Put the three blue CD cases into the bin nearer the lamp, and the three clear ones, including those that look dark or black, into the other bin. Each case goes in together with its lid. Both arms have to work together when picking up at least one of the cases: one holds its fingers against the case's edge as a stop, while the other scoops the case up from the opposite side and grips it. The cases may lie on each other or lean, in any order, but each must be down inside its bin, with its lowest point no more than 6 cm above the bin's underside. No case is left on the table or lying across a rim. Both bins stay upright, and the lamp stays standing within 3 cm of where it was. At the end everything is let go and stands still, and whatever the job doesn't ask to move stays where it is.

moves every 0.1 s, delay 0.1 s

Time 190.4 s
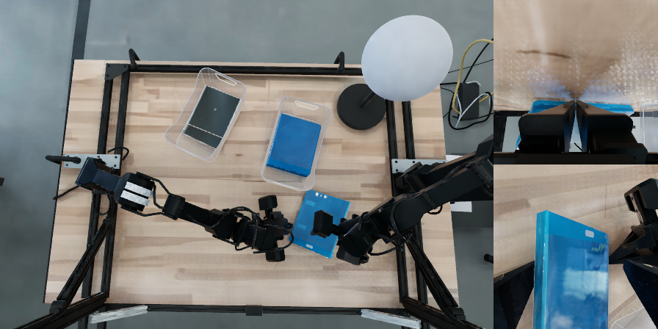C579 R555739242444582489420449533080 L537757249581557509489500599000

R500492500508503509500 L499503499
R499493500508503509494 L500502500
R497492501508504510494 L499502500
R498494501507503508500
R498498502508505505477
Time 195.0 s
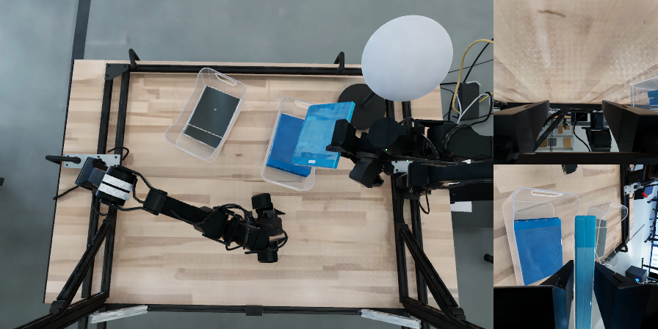C579 R549697297434574516430432522014 L531747250580560508490500600063

R489516503500499500490 L501493502500499498505
R491528501 L501492501500499498505
R490533502500498499490 L500492500
R484529503499498494490 L500492501
R480528504497499489490 L500493501
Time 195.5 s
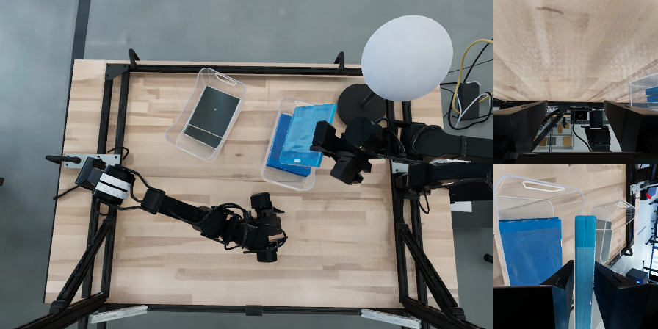C579 R542711299438577514426437522014 L530746250580559508490500599067

R486517503497500492490 L501493500
R487518502497499492490 L502492500499500499507
R483524503497499489490 L501492501499500499507
R483528503497499489490 L501492501500500499506
R487524502497500491490 L501492501
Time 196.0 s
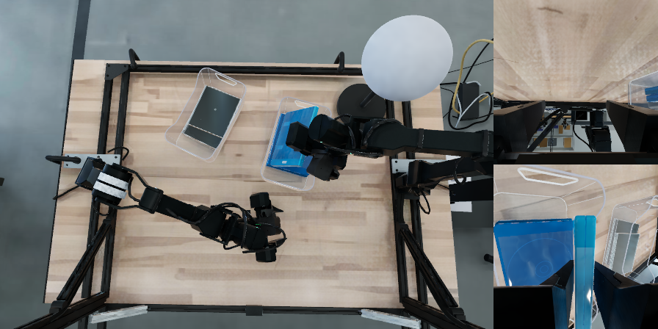C579 R535723301453587510416452525014 L529745250580560508490500600075

R490511501498500496514 L500492500
R491500500499499499512 L501493501
R506505497500499499524 L501493500
R517507494500499500515 L502493501
R522512492500500500519 L502493500
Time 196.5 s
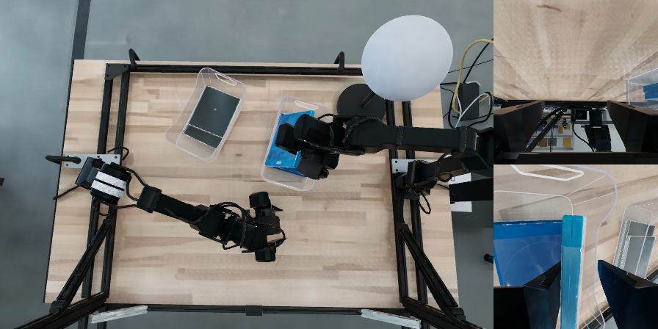C579 R536726301455589509415455526038 L529744251580560508490500600075

R520511492500500500511 L502493501
R513517495500499500512 L502494501499499498505
R506521497500499501506 L502495501499499498505
R502519497
R504505497
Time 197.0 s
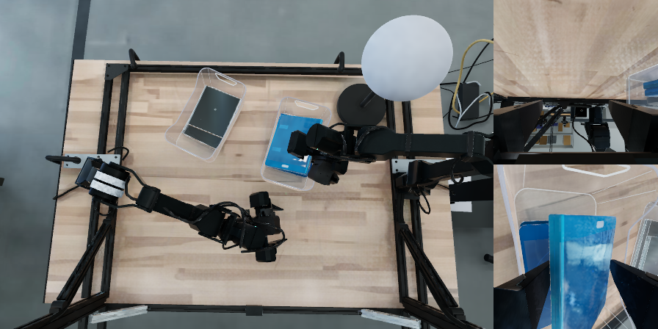C579 R542735299455589509415454526054 L529743251581559508490500600079

R505493498
R504489497
R503491497
R503493497
R502493498
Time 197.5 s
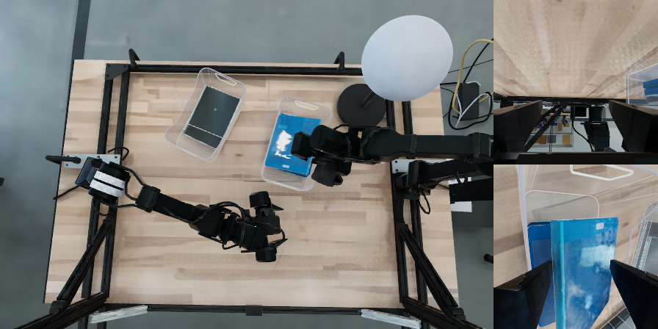C579 R545732298455589509415454525054 L529743251581558508490500599080

R502494498
R502494498
R502495498
R501495498
R500497498
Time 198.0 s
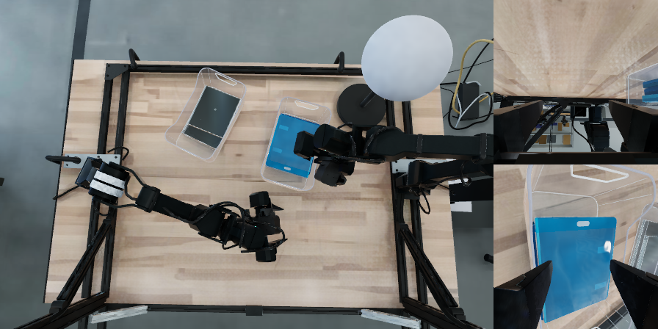C579 R546730298455589509415454525054 L529743251581558508490500599080

R500499498
R499499499
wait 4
R506484498
R512470496
R520474495500500500509
R525488495500500499509
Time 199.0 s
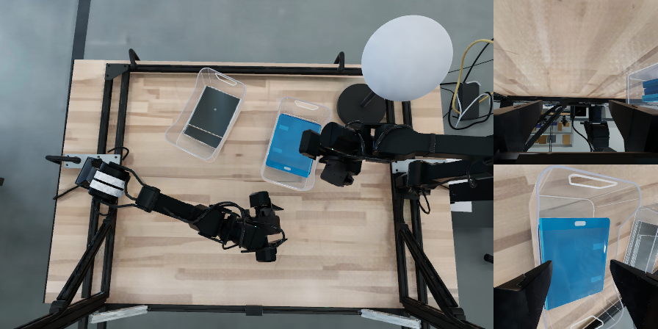C579 R550721296454589509415454525057 L529743251581558508490500599080

R530495495499500499514
R530495495500500500509
R527496496500500500505
R517498498
R513502498500500500509
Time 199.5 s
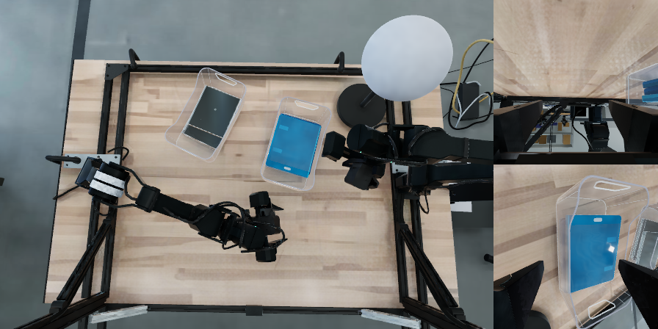C579 R562719294455589509415454525071 L529743251581558508490500599080

R512504497500500500509
R512505498500500499506
R510503498
R508503499
R506503499
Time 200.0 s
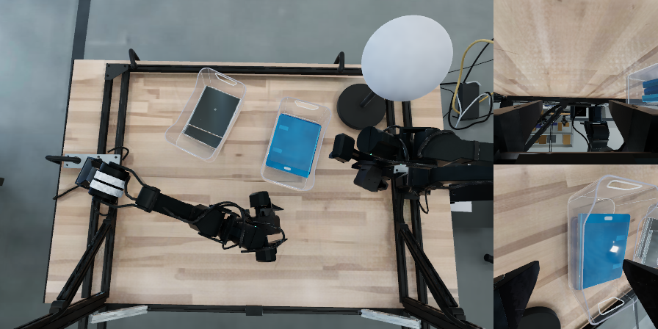C579 R568720293455589508414455525079 L529743251581558508490500599080

R506503499
R505502499
R505502500
R505502500
R504502499
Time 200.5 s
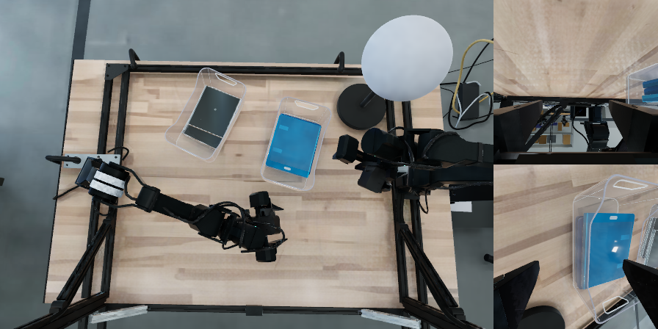C579 R570721292455589508415455525079 L529743251581558508490500599080

R502501499
hold
hold
hold
hold
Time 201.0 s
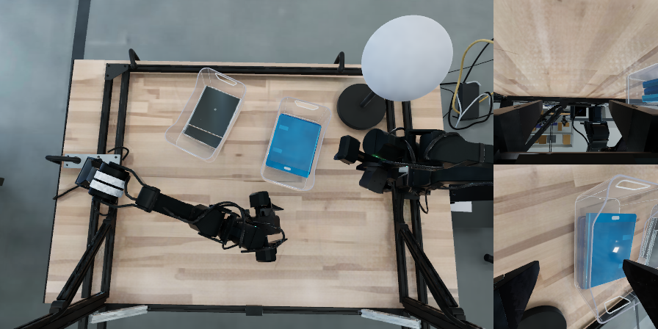C579 R570721292455589508414455525079 L529743251581558508490500599080

hold
hold
hold
hold
hold
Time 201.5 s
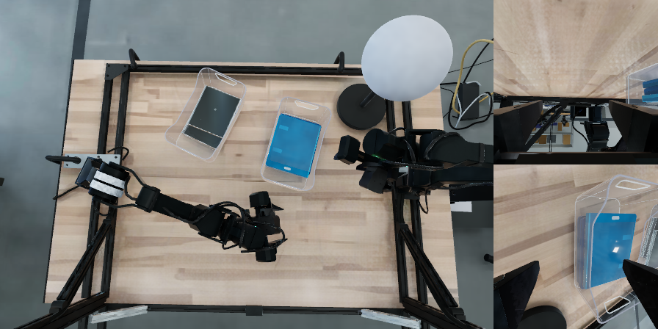C579 R570721292455589508414455525079 L529743251581558508490500599080

hold
hold
hold
hold
hold
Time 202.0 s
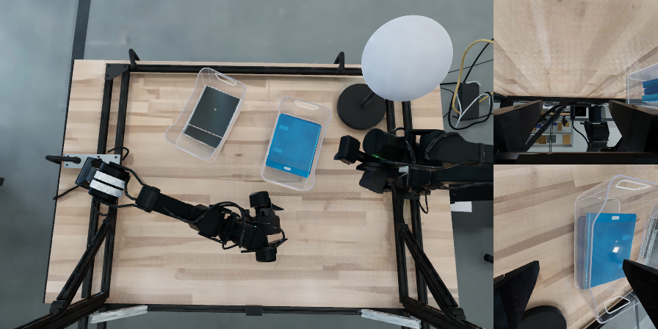C579 R570721292455589508414455525079 L529743251581558508490500599080

done
